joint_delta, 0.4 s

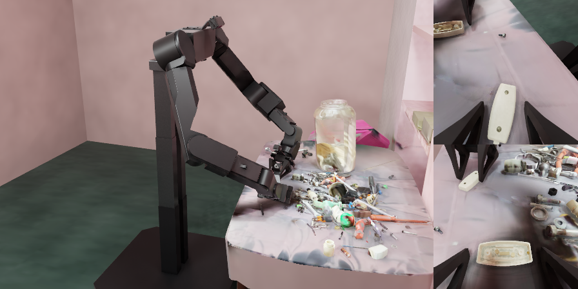R joints -24 22 38 -54 10 57 -18, 500 -97 17, 12 84 -53, 99 -14 0, 83. L joints 35 -23 -64 55 -20 -61 30, 451 77 15, -27 -72 -64, -94 35 0, 47. Torso joints 20. Base. Camera 745 -1665 798, -29 89 -34, 95 30 0

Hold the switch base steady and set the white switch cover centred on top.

R499497502500501500499496 L501502498499499497491495 B500500500
